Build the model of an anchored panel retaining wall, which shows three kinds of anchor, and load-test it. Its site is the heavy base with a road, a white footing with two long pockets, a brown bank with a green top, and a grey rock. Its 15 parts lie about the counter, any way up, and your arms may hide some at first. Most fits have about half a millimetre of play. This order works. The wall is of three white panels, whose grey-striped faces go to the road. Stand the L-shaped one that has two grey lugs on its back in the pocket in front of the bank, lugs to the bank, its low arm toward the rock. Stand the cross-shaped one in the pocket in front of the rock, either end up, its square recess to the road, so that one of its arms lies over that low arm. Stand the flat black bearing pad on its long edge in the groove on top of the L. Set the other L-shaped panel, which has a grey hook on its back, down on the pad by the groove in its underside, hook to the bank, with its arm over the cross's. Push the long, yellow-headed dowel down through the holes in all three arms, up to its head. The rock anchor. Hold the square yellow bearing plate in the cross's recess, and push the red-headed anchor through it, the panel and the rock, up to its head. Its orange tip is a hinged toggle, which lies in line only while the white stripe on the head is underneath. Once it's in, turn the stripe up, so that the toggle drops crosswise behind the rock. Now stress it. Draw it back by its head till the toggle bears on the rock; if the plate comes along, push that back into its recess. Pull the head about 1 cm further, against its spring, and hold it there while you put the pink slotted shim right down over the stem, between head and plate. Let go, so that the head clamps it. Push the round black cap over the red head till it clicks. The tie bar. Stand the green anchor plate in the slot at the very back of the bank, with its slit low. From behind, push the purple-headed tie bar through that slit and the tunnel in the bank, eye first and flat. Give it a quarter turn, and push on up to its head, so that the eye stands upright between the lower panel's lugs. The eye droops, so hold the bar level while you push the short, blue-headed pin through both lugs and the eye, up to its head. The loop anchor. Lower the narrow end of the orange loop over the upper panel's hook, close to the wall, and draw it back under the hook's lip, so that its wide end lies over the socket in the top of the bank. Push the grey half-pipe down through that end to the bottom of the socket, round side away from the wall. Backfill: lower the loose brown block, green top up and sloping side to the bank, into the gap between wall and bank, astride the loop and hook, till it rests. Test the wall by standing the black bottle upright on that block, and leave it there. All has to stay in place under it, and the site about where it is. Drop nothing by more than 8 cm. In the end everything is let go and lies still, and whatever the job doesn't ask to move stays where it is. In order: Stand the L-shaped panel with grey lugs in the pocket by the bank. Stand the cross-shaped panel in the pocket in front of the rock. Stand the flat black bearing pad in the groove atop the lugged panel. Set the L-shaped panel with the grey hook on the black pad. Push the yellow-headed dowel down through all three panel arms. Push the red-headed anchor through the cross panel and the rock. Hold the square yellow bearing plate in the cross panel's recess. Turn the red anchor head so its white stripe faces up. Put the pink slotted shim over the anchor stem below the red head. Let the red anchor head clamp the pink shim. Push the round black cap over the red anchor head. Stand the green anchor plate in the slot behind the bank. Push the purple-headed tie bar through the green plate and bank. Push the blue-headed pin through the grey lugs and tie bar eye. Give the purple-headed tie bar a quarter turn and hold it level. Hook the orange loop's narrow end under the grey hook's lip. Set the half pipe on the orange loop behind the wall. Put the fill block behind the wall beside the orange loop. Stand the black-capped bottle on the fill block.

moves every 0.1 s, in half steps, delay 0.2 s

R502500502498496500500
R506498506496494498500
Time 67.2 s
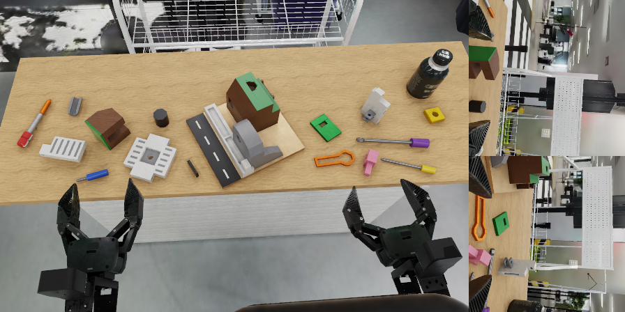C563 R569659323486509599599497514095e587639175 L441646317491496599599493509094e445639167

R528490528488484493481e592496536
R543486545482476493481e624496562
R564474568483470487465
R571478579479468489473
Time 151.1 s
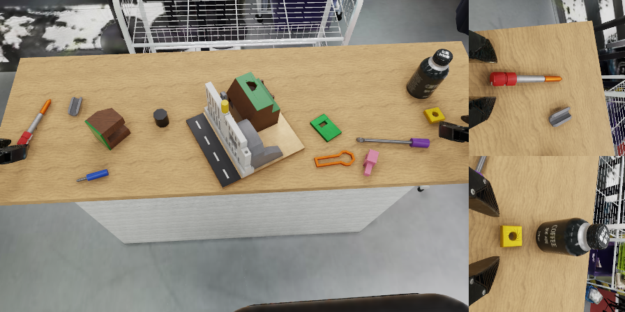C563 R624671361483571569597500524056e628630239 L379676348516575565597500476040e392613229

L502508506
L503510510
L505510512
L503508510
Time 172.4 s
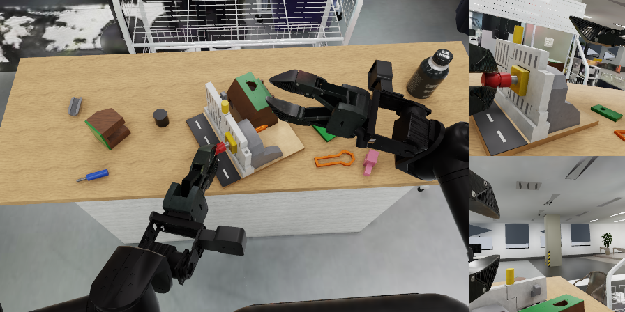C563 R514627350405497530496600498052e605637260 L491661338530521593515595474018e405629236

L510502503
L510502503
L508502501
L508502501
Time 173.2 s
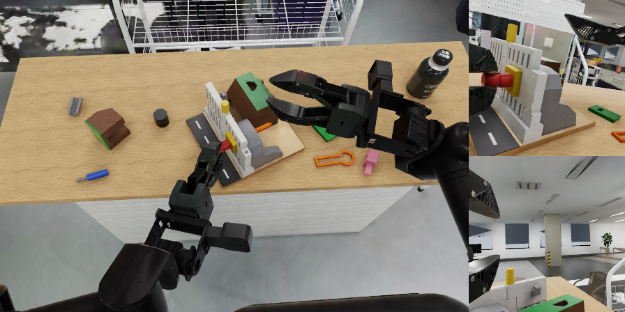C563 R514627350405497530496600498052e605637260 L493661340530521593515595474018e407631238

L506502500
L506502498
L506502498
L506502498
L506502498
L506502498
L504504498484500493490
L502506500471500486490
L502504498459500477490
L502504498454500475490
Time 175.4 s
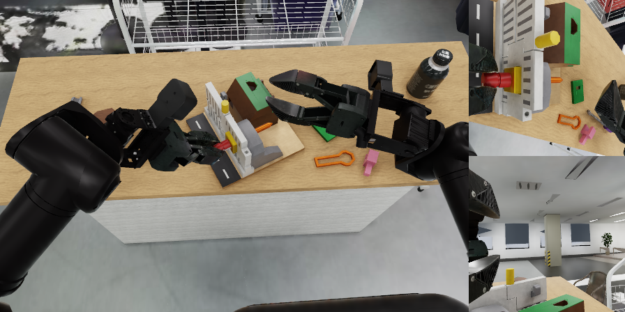C563 R514627350405497530496600498052e605637260 L494663338563572529547494412018e413626254

L502502498450500475490
L502500498452500475490
L502502498457500479490
L502502500465498482490
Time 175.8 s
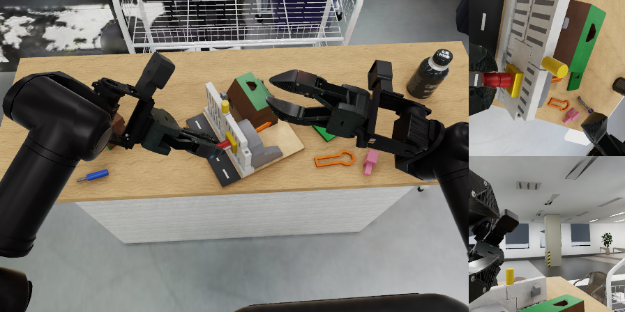C563 R514627350405497530496600498052e605637260 L494663338577564504542454422018e418622263

L502502500473498488490
L502502500479500491490
L502502500490500495490
hold
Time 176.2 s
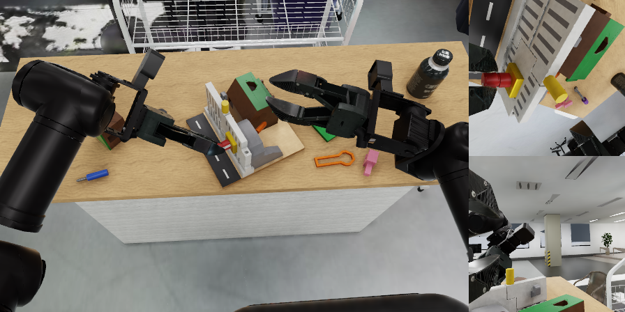C563 R514627350405497530496600498052e605637260 L494662337584553490535432436018e422618269

hold
hold
hold
hold
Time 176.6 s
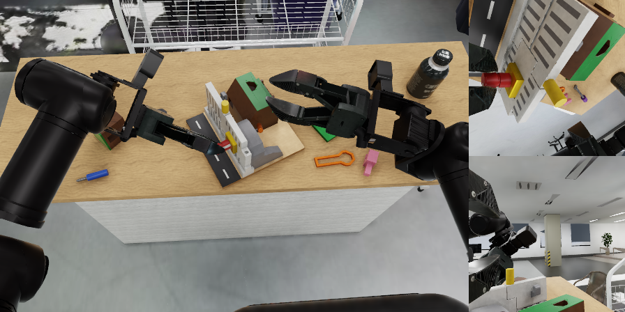C563 R514627350405497530496600498052e605637260 L494662337585552489534430438018e423617271

hold
hold
hold
hold
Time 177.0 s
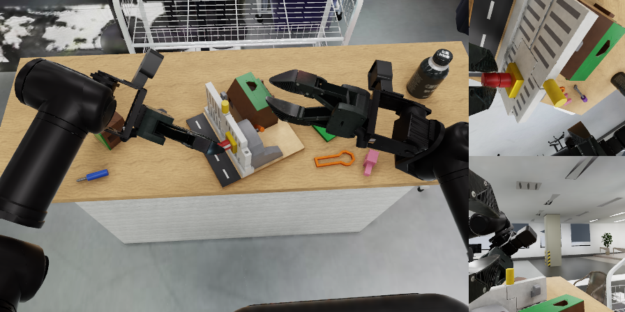C563 R514627350405497530496600498052e605637260 L494662337585552489534430438018e423617271

hold
R478502503507498488500 L502502500500500500517
R455506507514496475500 L502502500500500500517
R443504506528492464500 L502502500500502500514
R443510506539492456500 L500500498500502500506
R456508505553490453500 L482488501
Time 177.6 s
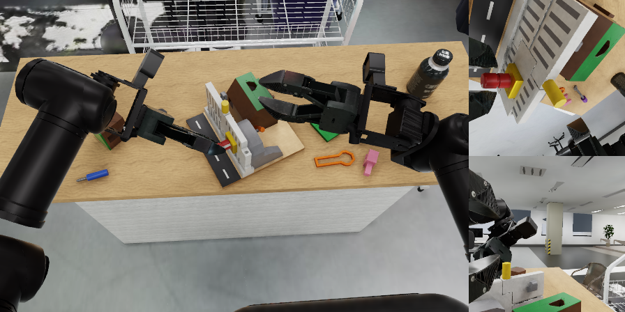C563 R509630351404507528509599505052e604635263 L495663337585552489534430437030e423617271

R464512502563488454500 L464476506
R480512499571484459495 L451472507514500505500
R488514493573482461495 L450474505527502512500
R497514490575478463494 L462478495545504517500
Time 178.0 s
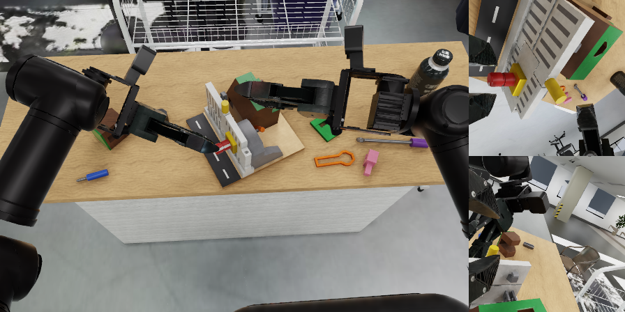C563 R502635353409528530540580544052e603630270 L490660338584553489535431436033e420615269

R499514484574470465500 L477488488557506520500
R505516478572464467500 L489494477559508520500
R512514477570462469500 L496498476559508520500
R520520471564458466500 L500502474559508520500
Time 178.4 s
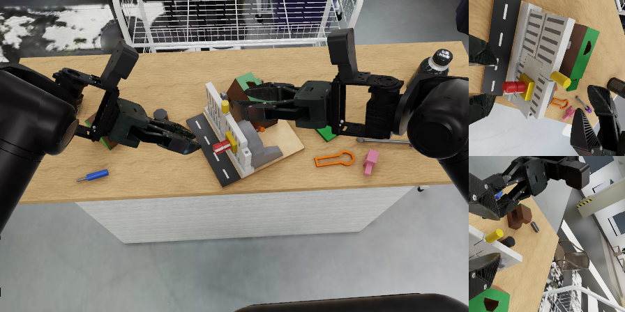C563 R503638352412535533544531584046e610626269 L482657338576564509541462417033e409617258

R526526470563454464500 L502504472559508522500
R538532472557452464500e530472494 L506506472557508522500
R548540471551452461500e524476496 L508508472557508522500
R562538478545454459495 L510512471557508522500
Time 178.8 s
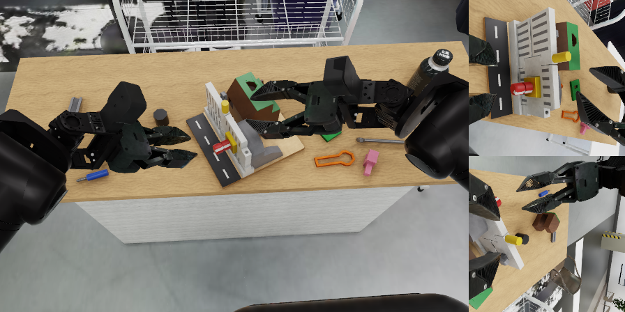C563 R508643347413544523515478596046e620619267 L480657336566566536541509409033e399618240

R571534481541452457495 L512514471557508522500
R585530488533454454500 L514516471555508522500
R593530488529456452500 L516520469553508522500
R605526493523460449500 L518520473553508520500
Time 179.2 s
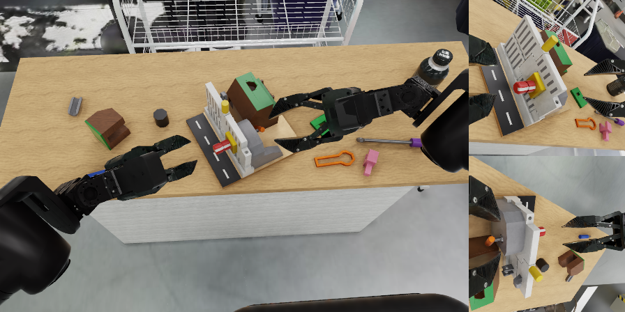C563 R521651341424564511469450581043e624612267 L480657333557554562533555423033e393615226

R613528493520462447500 L518522475553508520500
R620526498516466447500 L517526479553506522500
R623528496510470447500 L517526485553504522500
R622530498506476446500e497486510 L520526493551504521500
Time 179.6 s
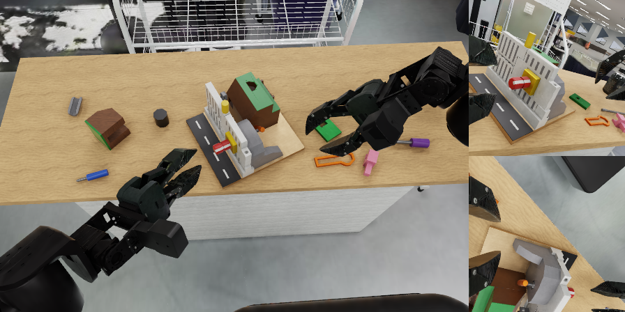C563 R544657339452588503429459557042e626605269 L483658330553531579518587454033e392615219

R621530496501478448500e497490508 L520526499549504521500
R593526494499484460500 L519522509539504517500
R574526495498490466500 L519518521529502514500
R538516497499494482500 L509510517516502507500e524530502
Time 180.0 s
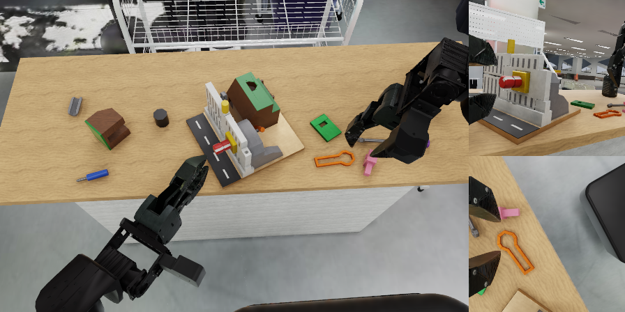C563 R569664337488599500410489542042e626601271 L487660330552506585504600491033e397624218

R506504500 L502510504e510512495
R498498504 L496508500
R496498502 L500506498
R496498502 L500506498
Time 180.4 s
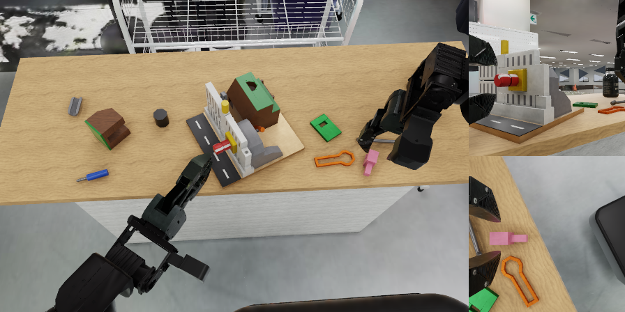C563 R577667336499600499408500538042e626601271 L489661332553499585500600502033e401629218

R496498502 L502506498
L502504500
hold
hold
hold
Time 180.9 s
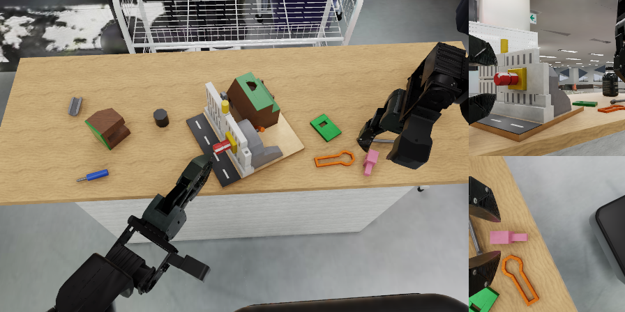C563 R577667337499600500408499538042e626601271 L489661332553499585500600501033e401629218

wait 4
L505500510
L511500519
L513498521
L511498517
L505498510
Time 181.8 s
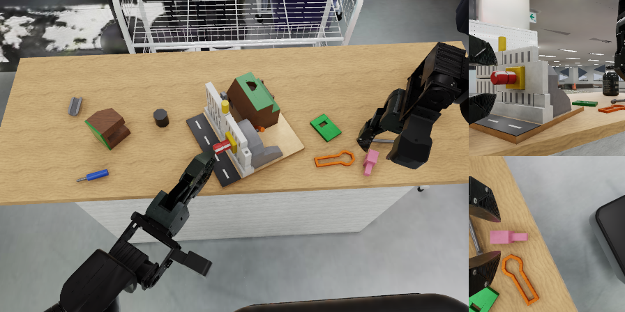C563 R576667337499600500408499538042e626601271 L490661335553499585500600501033e402631220

L503500508
L505500510
L507500513
L507500513
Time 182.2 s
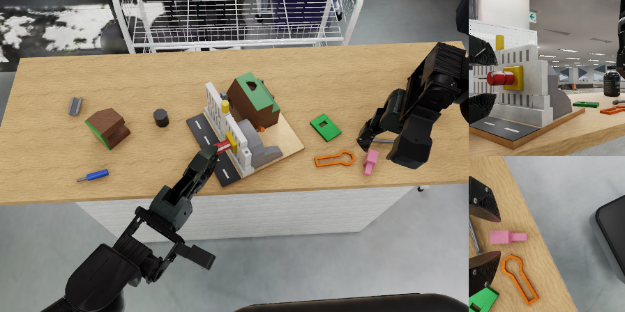C563 R576667337499600500408499538042e626601271 L492661337553499585500600501033e404632221

L505500508
L502500504500500500467
L500500500500500500467
L500500500500500500476
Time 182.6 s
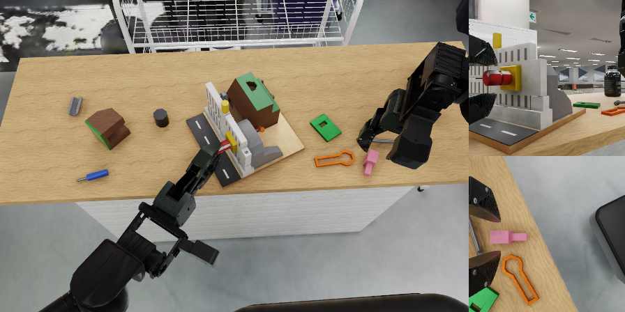C563 R576667337499600500408499538042e626601271 L493661339553499585500600501029e405634223

L500502500500500502483
L500502500500498502483
L500502500498498500483
hold
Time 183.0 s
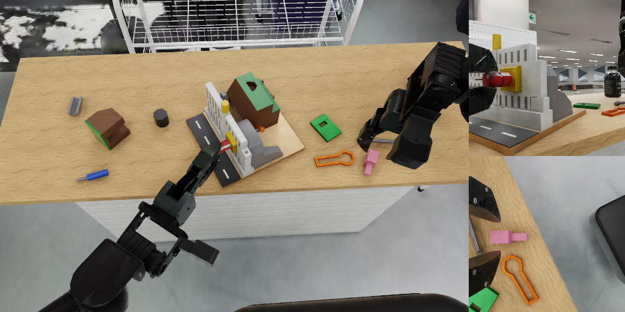C563 R576667337499600500408499538042e626601271 L493661339553499585499600502018e405634223

hold
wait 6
L498504498485500491490
L498504498469500484490
L498502496455500479490
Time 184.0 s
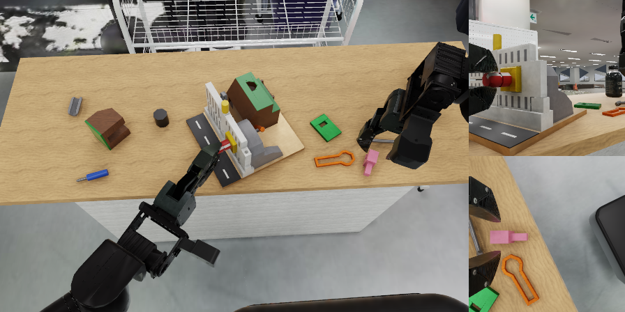C563 R576667337499600500408499538042e626601271 L493661339553500585501600499018e405633223

L498502496448500474490
L498502496450500473490
L500502498454500475490
L500502498459500479490
